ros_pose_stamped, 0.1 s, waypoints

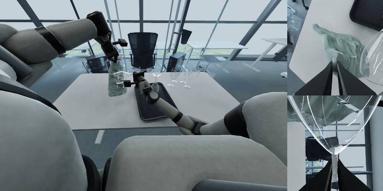R 585 121 239, 88 47 0, 0 0 100, 9. L 606 247 322, 42 -2 -91, -78 -52 -35, 8. Base. Camera 65 59 547, 69 -1 -72, -1 -100 0
right_pose: {position: {x: 0.5853, y: 0.1214, z: 0.2389}, orientation: {x: 0.364, y: 0.606, z: 0.606, w: 0.365}}
right_gripper: {position: 0.0085}
left_pose: {position: {x: 0.6058, y: 0.2466, z: 0.3224}, orientation: {x: -0.851, y: 0.478, z: -0.195, w: 0.095}}
left_gripper: {position: 0.0084}
base: {forward: 0.0000, left: 0.0000, turn_left: 0.000}

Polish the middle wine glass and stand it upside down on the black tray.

right_pose: {position: {x: 0.5853, y: 0.1209, z: 0.2382}, orientation: {x: 0.367, y: 0.610, z: 0.601, w: 0.364}}
right_gripper: {position: 0.0000}
left_pose: {position: {x: 0.6058, y: 0.2468, z: 0.3223}, orientation: {x: -0.852, y: 0.477, z: -0.195, w: 0.094}}
left_gripper: {position: 0.0000}
base: {forward: -0.0001, left: 0.0000, turn_left: 0.001}
